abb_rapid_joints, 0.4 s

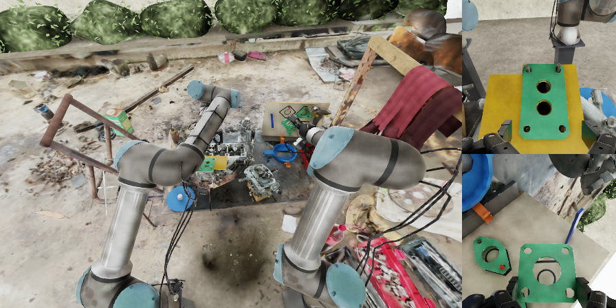R joints 62 -62 117 -210 -54 36, 720 -353 219, 92 19 -35, 14 67 73, 70. L joints 65 -36 35 -41 -105 -12, 582 100 184, -75 8 -66, 12 99 -1, 82. Camera -43 26 924, 63 -4 -77, -8 -100 -2
T_ROB_R: MoveAbsJ [62.3,-61.8,117.4,-209.9,-53.8,35.5], vmax, fine, tool0;
T_ROB_R: g_MoveTo 69.9;
T_ROB_L: MoveAbsJ [64.6,-36.3,34.8,-41.5,-104.7,-11.9], vmax, fine, tool0;
T_ROB_L: g_MoveTo 82.4;

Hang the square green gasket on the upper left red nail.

T_ROB_R: MoveAbsJ [64.0,-59.3,113.6,-210.8,-56.9,39.3], vmax, fine, tool0;
T_ROB_R: g_MoveTo 29.5;
T_ROB_L: g_MoveTo 81.8;
